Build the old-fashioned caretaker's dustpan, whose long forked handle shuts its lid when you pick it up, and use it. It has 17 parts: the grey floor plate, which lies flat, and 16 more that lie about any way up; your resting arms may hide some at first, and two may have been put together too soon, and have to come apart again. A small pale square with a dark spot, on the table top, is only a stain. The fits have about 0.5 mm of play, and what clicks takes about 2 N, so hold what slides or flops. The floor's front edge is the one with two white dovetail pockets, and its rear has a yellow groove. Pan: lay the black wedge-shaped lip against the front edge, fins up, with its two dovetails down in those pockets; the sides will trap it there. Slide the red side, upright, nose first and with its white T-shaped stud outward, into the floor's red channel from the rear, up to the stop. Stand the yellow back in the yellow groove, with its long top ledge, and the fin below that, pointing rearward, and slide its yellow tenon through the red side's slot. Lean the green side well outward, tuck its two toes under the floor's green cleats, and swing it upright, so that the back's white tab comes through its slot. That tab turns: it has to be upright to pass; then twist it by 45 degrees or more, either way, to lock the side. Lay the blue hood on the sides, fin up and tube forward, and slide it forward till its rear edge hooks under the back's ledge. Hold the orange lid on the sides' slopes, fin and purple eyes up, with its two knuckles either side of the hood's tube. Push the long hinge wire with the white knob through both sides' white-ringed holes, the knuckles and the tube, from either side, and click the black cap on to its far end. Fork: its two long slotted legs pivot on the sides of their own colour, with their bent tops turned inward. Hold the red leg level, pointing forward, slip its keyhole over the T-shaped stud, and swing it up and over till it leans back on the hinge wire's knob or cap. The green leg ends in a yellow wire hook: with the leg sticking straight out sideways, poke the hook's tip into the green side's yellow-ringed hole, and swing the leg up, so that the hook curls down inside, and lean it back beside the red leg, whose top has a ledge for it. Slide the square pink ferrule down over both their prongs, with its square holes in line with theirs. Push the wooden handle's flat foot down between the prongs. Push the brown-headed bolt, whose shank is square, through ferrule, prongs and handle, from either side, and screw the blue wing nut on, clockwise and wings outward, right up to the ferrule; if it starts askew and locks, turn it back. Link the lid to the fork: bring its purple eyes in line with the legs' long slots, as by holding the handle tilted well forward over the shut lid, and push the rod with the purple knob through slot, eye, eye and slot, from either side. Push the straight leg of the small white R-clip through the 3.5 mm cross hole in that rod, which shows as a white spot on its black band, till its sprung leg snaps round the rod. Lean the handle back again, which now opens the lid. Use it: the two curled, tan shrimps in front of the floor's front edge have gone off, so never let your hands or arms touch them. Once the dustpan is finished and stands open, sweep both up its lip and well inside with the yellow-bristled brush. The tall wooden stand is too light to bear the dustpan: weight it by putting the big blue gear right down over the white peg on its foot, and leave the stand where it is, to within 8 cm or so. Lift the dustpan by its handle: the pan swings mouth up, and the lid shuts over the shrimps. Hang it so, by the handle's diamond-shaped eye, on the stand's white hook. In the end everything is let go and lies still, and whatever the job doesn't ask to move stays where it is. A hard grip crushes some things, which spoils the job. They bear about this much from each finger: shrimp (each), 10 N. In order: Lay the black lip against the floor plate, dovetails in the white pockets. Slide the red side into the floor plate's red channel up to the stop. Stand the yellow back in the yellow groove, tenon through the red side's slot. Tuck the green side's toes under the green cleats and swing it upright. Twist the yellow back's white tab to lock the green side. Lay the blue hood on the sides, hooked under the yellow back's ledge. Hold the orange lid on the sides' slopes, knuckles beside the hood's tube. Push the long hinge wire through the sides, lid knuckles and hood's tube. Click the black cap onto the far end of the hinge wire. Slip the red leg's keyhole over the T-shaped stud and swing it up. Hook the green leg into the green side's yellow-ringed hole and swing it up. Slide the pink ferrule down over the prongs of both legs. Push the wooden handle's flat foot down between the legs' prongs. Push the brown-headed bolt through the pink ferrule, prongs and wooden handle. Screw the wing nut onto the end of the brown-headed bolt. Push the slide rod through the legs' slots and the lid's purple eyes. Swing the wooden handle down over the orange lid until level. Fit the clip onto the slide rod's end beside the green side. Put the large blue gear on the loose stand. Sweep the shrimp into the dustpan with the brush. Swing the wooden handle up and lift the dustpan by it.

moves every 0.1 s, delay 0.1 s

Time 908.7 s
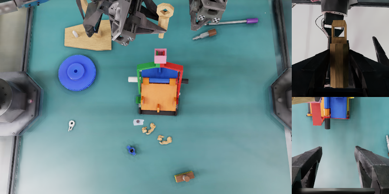C577 R523630328475593475503527596042 L504624320582554482513512598021

L499512493487494502490
L498515493486494502490
L498515493486494502490
L499514495491496502490
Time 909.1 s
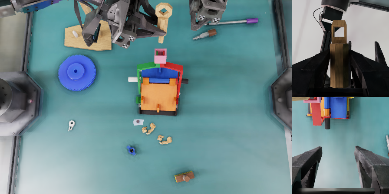C577 R523630328475593475503527596042 L503624318584551481505528596021

L500512497495498502490
L500512498497499502490
L499512497497500503490
L500511498497500503490
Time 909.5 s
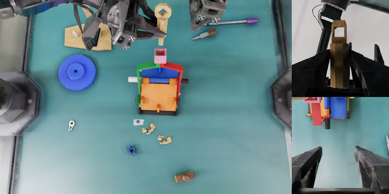C577 R523630328475593475503527596042 L503624318584550482503530595021

L500511497497500503490
L500511498498500502490
L501510498
L501507500
